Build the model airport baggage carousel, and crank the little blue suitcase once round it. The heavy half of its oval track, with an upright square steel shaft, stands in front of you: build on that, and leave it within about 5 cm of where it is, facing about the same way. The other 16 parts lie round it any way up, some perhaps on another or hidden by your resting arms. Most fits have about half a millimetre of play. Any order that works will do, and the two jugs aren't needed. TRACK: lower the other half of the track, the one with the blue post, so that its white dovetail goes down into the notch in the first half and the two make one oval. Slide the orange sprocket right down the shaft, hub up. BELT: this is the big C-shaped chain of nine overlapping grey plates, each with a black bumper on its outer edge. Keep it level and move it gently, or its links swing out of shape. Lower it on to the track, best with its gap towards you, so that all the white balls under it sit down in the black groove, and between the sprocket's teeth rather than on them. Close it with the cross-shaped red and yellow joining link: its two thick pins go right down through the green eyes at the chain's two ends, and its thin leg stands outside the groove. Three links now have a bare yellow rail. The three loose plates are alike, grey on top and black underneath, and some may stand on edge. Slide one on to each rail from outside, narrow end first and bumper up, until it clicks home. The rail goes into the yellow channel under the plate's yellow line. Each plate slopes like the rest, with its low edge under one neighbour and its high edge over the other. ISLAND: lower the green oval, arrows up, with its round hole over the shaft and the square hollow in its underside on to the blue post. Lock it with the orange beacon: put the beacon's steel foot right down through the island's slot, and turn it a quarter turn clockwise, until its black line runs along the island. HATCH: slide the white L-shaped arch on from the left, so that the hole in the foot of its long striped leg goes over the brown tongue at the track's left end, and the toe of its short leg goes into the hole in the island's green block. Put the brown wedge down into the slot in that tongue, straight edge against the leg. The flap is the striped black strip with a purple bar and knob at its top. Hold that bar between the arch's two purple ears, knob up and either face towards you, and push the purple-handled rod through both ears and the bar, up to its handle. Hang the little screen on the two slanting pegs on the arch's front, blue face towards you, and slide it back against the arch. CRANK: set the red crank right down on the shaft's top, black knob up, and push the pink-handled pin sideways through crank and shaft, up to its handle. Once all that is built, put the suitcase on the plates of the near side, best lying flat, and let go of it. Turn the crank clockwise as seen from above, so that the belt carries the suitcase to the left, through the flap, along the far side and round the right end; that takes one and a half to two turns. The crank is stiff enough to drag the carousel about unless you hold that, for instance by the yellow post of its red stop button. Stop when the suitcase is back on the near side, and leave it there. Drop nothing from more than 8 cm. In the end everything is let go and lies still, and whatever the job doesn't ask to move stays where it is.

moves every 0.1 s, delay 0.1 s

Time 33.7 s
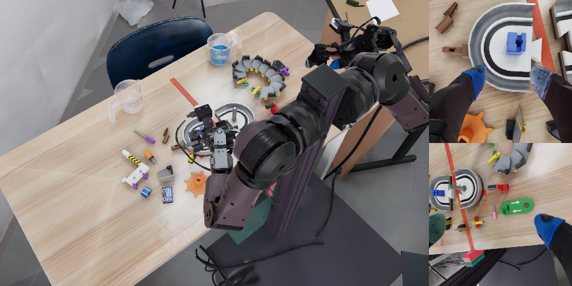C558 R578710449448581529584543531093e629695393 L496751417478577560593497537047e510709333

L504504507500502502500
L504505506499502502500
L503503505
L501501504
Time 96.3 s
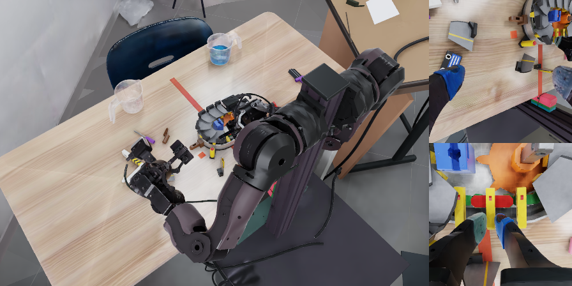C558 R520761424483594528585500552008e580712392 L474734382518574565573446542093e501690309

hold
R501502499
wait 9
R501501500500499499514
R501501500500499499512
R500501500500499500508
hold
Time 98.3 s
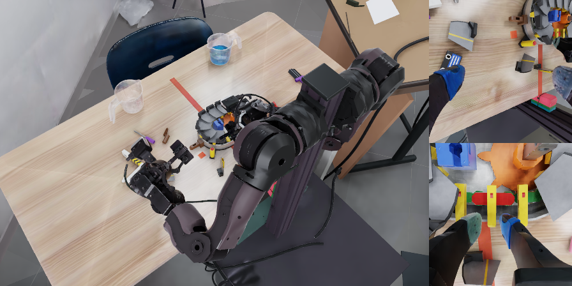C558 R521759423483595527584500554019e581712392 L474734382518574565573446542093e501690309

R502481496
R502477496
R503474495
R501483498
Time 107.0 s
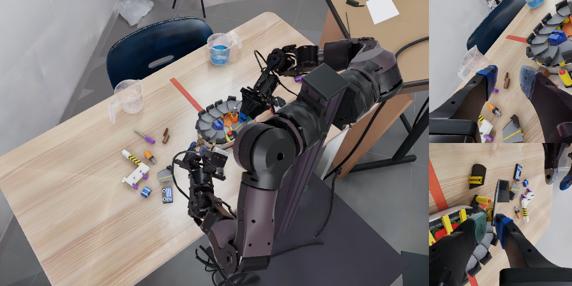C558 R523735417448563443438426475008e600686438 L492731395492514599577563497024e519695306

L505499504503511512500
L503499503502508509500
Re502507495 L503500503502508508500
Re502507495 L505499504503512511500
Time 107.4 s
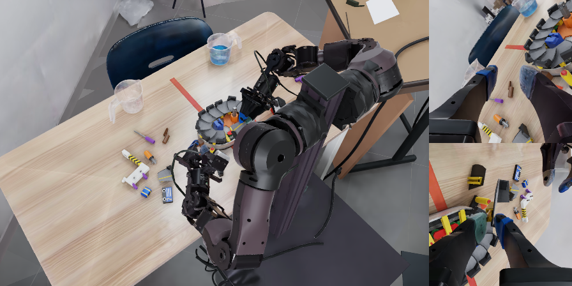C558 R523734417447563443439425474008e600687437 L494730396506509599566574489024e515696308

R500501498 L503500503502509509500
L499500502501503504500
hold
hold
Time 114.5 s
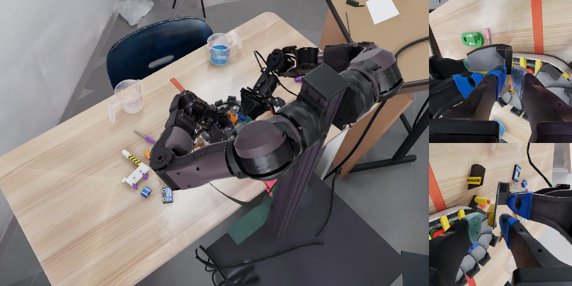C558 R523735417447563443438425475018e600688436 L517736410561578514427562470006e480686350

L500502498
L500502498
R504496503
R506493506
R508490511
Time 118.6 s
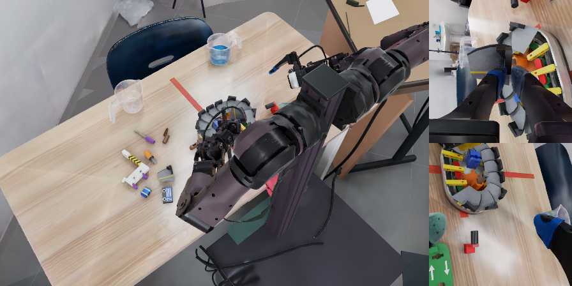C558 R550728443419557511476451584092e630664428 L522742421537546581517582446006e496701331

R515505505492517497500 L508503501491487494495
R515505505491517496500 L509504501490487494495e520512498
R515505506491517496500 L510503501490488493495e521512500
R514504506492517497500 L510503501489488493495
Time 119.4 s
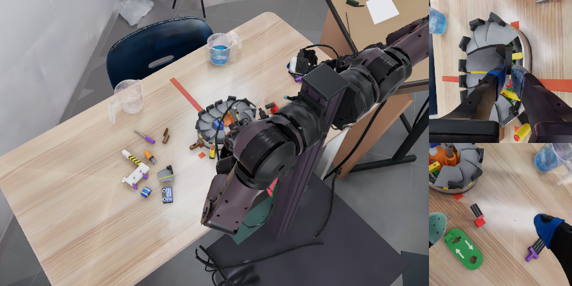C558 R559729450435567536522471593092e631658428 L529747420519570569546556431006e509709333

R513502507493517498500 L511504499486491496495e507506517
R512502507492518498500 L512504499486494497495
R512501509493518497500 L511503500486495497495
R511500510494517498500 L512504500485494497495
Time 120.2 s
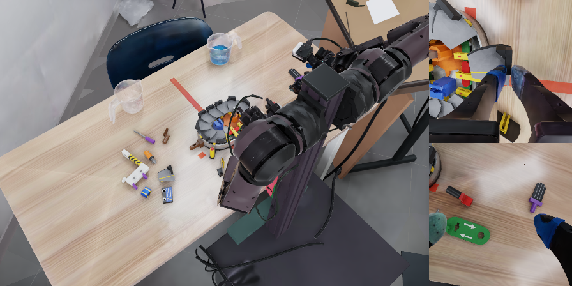C558 R569730457463580547566487574092e631658428 L537753417514594532561517422006e517713348

R508499509494516499500 L513506496486500499495
R507500508495513499500 L511505497489500499495e494496520
R505500507497511499500 L508504498491500499495e487495518
R503500505498507499500 L500502500495501501495
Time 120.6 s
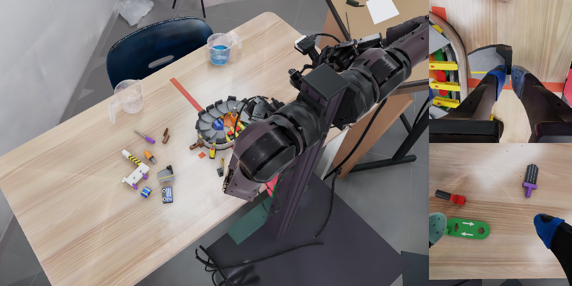C558 R572730460474584547579490561092e631659428 L543755415518597515560501420006e519712355

R501500503498504500500 L494503503497499502495
R503500503498504500500 L496503505
R504501504499505499500 L497502506498500500495e484493514
R505501504499506499500 L497502507498500499495e481491516
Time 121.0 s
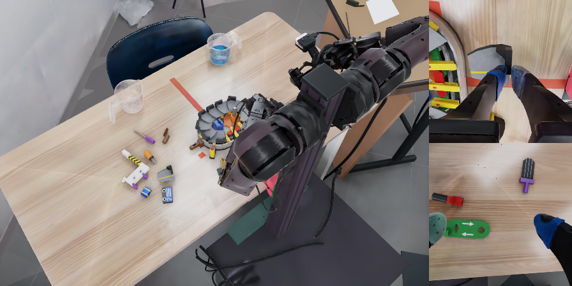C558 R573730461477585547582491556092e631660428 L543756416518598511560498420006e516711359

R503501503498505500500 L491502507498500502495
R502500502 L491502504498499502495
L498500501
hold
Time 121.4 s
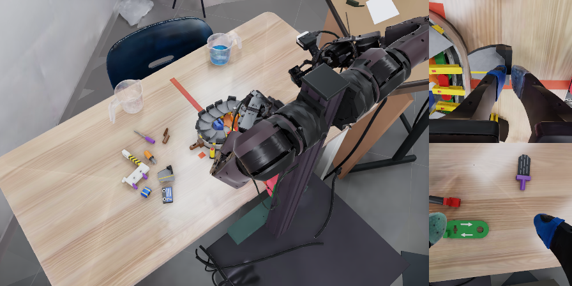C558 R574730462478586546584492553092e631660428 L540757417516598509560498420006e513709362

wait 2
L499499502501499500495
L500499503
L499499503
L499498504502499499495e486493506
L499499505e482491508
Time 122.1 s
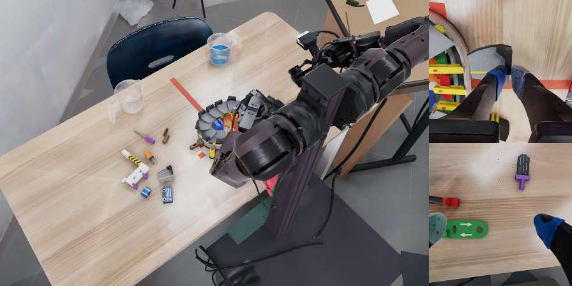C558 R574730462479586546584492553092e631660428 L541756419518598511561497421006e511709363

L492501504
L494500503
L498500500
hold
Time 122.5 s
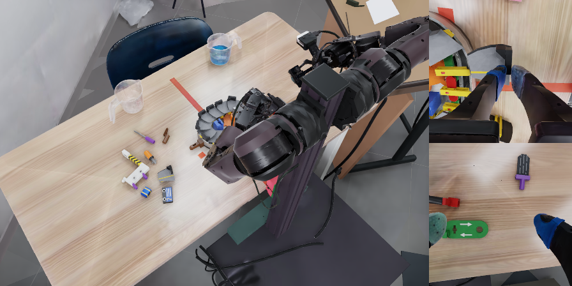C558 R574730462479586546584492553092e631660428 L540756420517598512560499420006e508707365

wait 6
L498501501
L496501502500499500495
L496500502
L497500503e490493507
L498500503e491493507
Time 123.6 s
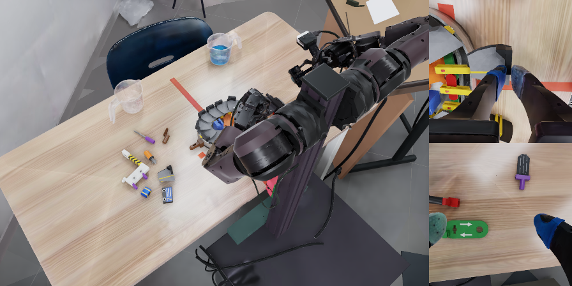C558 R574730462479586546584492553092e631660428 L539756420518598512562498421006e507706365

L495499502
L498499501
hold
hold
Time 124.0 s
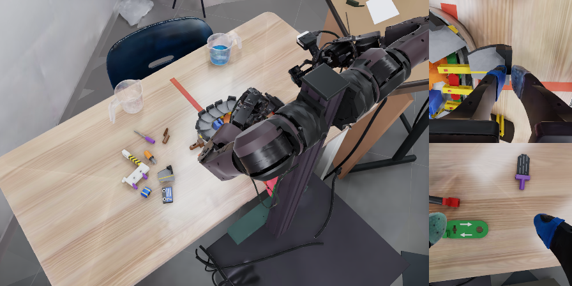C558 R574730462479586546584492553092e631660428 L538756420517598512561499421006e505705366

hold
L499500501
hold
L499500502
L499500502
L499500502
L499500502
L500500502e496496505
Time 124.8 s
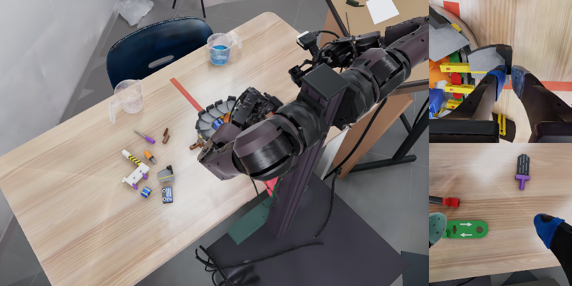C558 R574730462479586546584492553092e631660428 L537757421516598512562499421006e505705367

L500500502e496496505
L497499504
L496500504
L497500504
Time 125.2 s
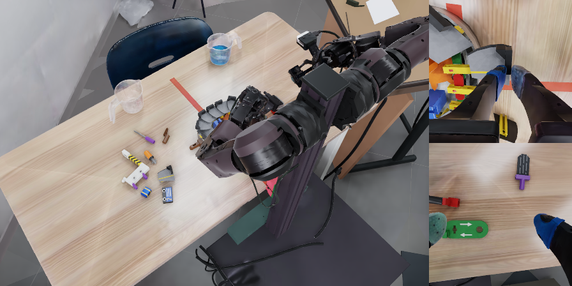C558 R574730462479586546584492553092e631660428 L537756422516598512562499421006e504704368

L498500504
L498500503
L498500501
hold
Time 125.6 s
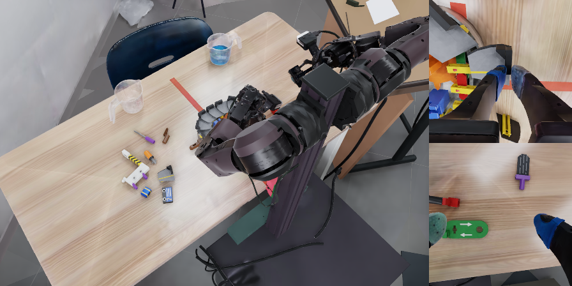C558 R574730462479586546584492553092e631660428 L536756422517598512562499421006e504703369

hold
L498500504
L496500507499501500495
L493500507
L493500507500501500495
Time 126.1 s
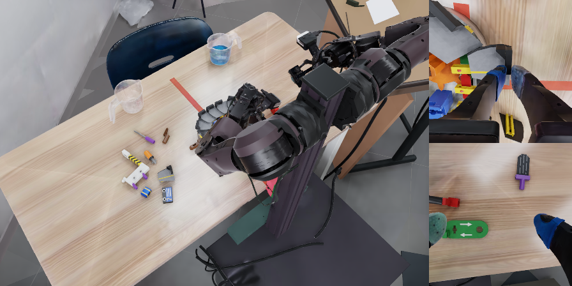C558 R574730462479586546584492553092e631660428 L535756424517598511561498421006e504702370

L493500507
L493500508
L494500507500501501495
L494500507
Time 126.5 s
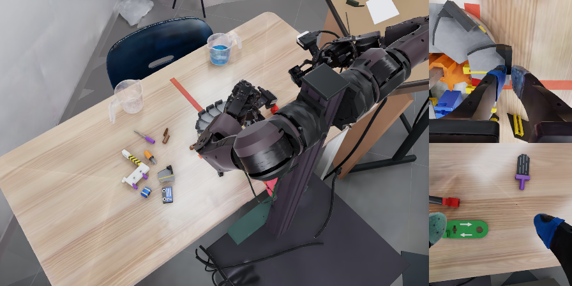C558 R574730462479586546584492553092e631660428 L532756427517598511560498420006e503701371

L495500505
L496500504
L496500504e497494505
L495500505e497494506
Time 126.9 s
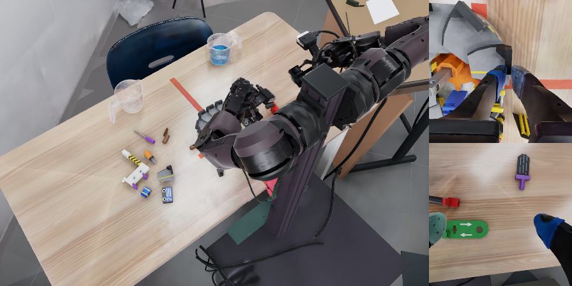C558 R574730462479586546584492553092e631660428 L531756429517598511559498419006e503700373

L495500505
L497500504
L497500503
L497500503
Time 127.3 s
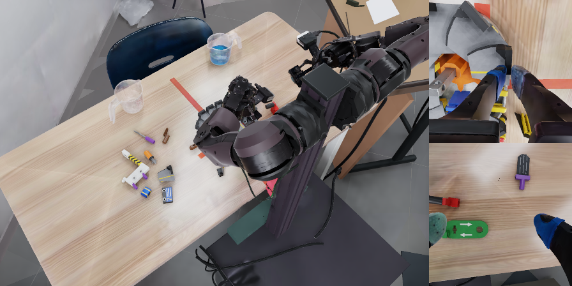C558 R574730462479586546584492553092e631660428 L531756429518598510559497419006e503699374

L497500503
L497500502
L497500502
L497500503
L497500503
L497500502
L497500502
L497500502
L497500502
L497500503
L499500501
L500500499
L500500499501500501514
L500500499500500500512
L500500499500499499508
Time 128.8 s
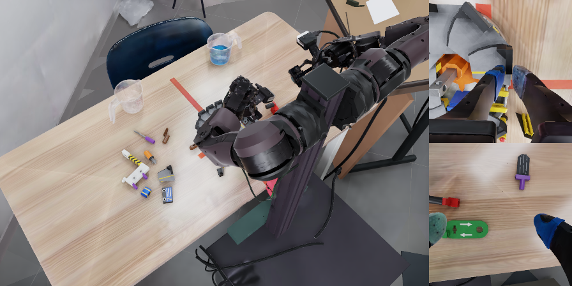C558 R574730462479586546584492553092e631660428 L530756430516598511559499419017e503699374

L501500498
L502500498
L502500498
L501495498
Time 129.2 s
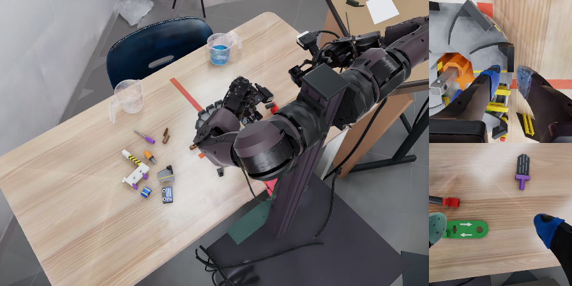C558 R574730462479586546584492553092e631660428 L530756430516598511559500419017e502699374

L499489497
L498483498
L497480499
L497476499
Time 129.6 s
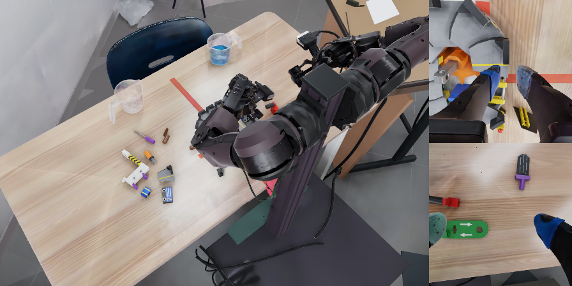C558 R574730462479586546584492553092e631660428 L530751428517598510559498420017e500698373

L496474499e486487504
L497484500e489488504
L496494501
L498500499
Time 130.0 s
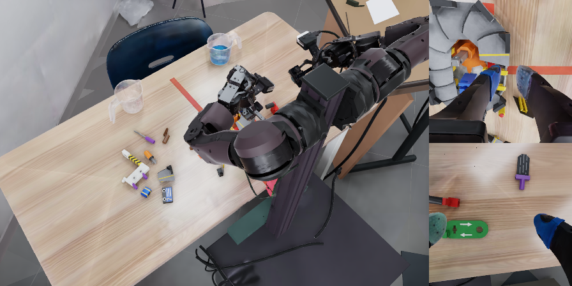C558 R574730462479586546584492553092e631660428 L529744428517598512560499420017e497695374

hold
hold
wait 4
L491502495498495501512
L482504490497490501512
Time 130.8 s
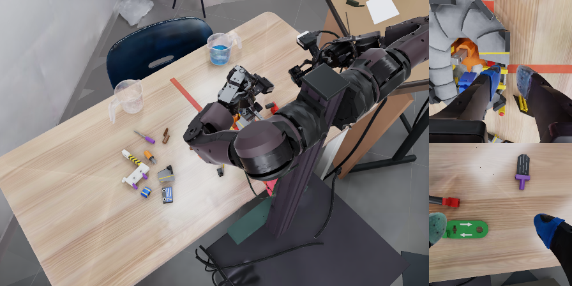C558 R574730462479586546584492553092e631660428 L528744428516598511561498421023e496695372

L472507485496485501506
L469508482496482501500
L480506487497489501500
L480505487497489500500
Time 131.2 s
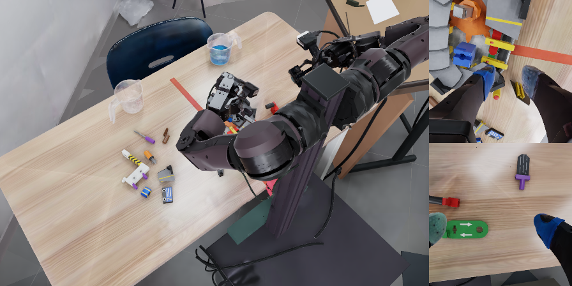C558 R574730462479586546584492553092e631660428 L517747422511599508576497435029e492695367

L475506485497485500500
L479505488498488501500
L480506487497489501500e490494489
L477506486497486500500e489493487
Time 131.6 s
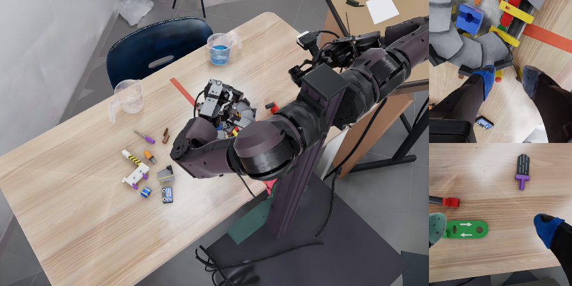C558 R574730462479586546584492553092e631660428 L510748417511599507586494449029e489695361

L469506483496484502500
L470506484497484502500
L471507484497484501500
L470508483496483501500
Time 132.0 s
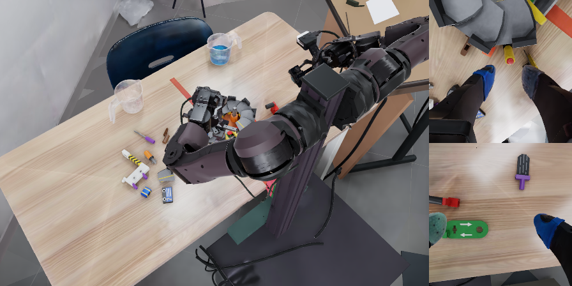C558 R574730462479586546584492553092e631660428 L498750411507600504595495469029e486693356

L469508482496482501500
L469508481496482501500
L479506487497488501500e494493493
L479505488497488501500e494492494
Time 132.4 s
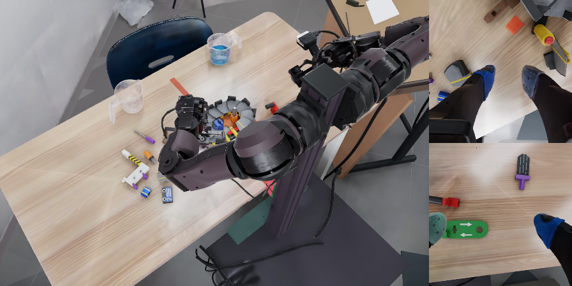C558 R574730462479586546584492553092e631660428 L487753404505600500600495492029e484692352

L474505486497486501500
L477504489498488502500
L481504490498489501500
L483504491498490500500
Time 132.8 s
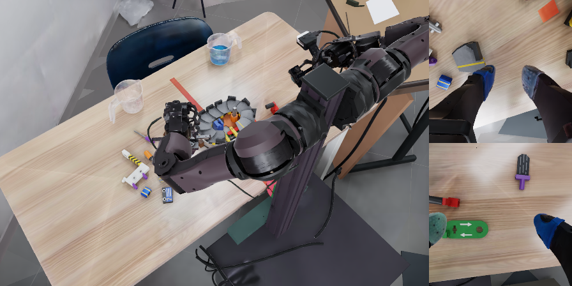C558 R574730462479586546584492553092e631660428 L479755400503600497600497508029e482690350

L483504491498490501500
L486504492499492501500
L492503496500495500500
L494502496499496500500
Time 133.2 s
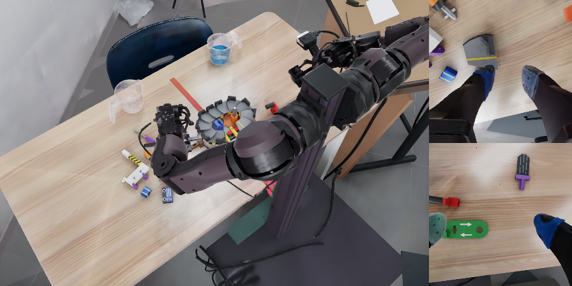C558 R574730462479586546584492553092e631660428 L474756397503600495598498518029e482689349

L494502497499496500500
L493502497500495500500
L493502497500496500500e497495500
L492502496499496500500e497495501
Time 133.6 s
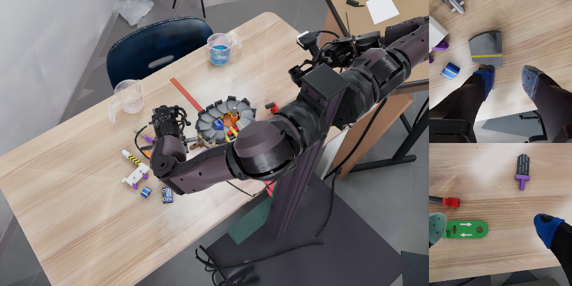C558 R574730462479586546584492553092e631660428 L472757396504600495597498523029e482689349

L491501495499496501500
L494501498500497501500
L497501499
L499501500
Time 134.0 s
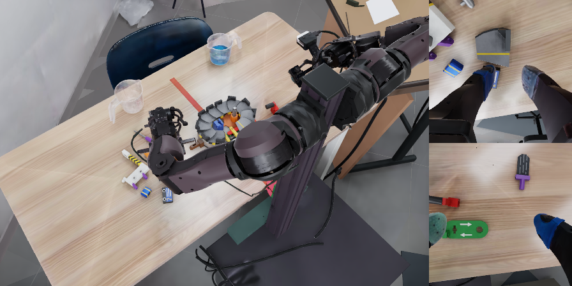C558 R574730462479586546584492553092e631660428 L470757394503600493596499527029e481688349

hold
hold
L500508502
L500515502
L502512501
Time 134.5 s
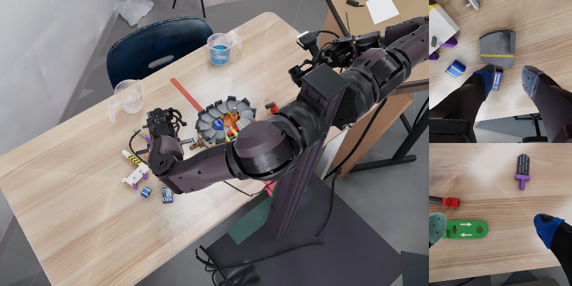C558 R574730462479586546584492553092e631660428 L468759394502600494596500529029e482689349

L504511500
L502512500
L503513500
L503508499
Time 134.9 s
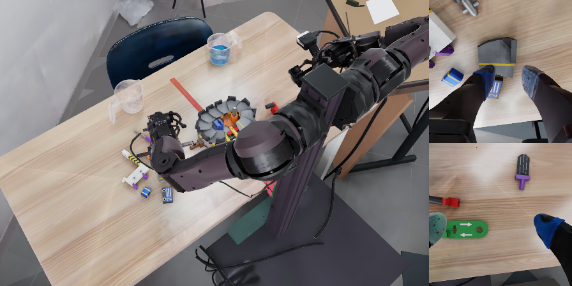C558 R574730462479586546584492553092e631660428 L468763394502600494596500529029e483690351

L503507499
L502508500
L503509499
L504508500
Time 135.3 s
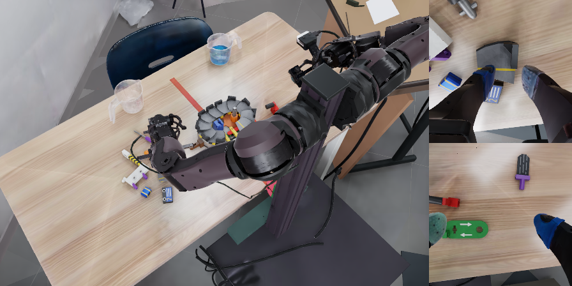C558 R574730462479586546584492553092e631660428 L468766394502600494596500529029e484691352

L503508500
L503506500499501500472
L503503499499501500472
L503502500499501499486
